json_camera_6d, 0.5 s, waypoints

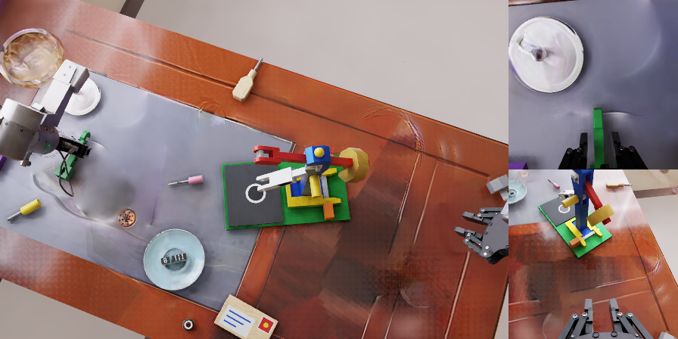R 340 89 899, -58 -18 80, 53 -83 20, 20. L -358 -46 1139, 10 7 99, 91 38 -12, 29. Camera 1093, 0 -31 -95
{"right": {"position": [0.340, 0.089, 0.899], "rotation": [-0.623, -0.536, -0.570, 0.530, -0.825, 0.196], "gripper": 0.020}, "left": {"position": [-0.358, -0.046, 1.139], "rotation": [0.390, -0.920, 0.027, 0.915, 0.384, -0.125], "gripper": 0.029}}

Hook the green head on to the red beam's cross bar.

{"right": {"position": [0.340, 0.089, 0.899], "rotation": [-0.623, -0.535, -0.570, 0.530, -0.825, 0.196], "gripper": 0.020}, "left": {"position": [-0.358, -0.045, 1.150], "rotation": [0.390, -0.921, 0.028, 0.915, 0.384, -0.124], "gripper": 0.000}}
